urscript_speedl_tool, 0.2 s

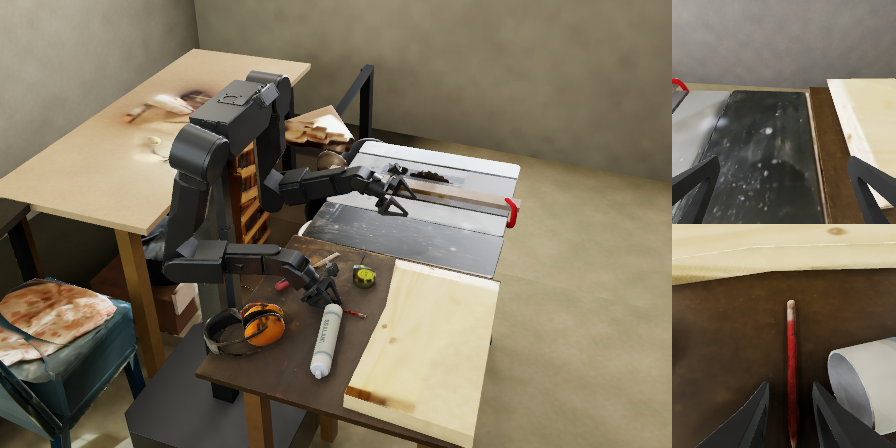R -1 1249 1418, 71 65 -27, -36 0 -93, 33. L 222 1108 1722, 87 38 -31, -33 -2 -94, 99. Camera 1262, 0 56 83, 100 0 0

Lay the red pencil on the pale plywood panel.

speedl(in_tool([0.001, -0.006, 0.000, 0.00, 0.00, 0.00]), a=5) # right
rq_move(255) # right
speedl(in_tool([0.000, 0.000, 0.000, 0.00, 0.00, 0.00]), a=5) # left
rq_move(2) # left
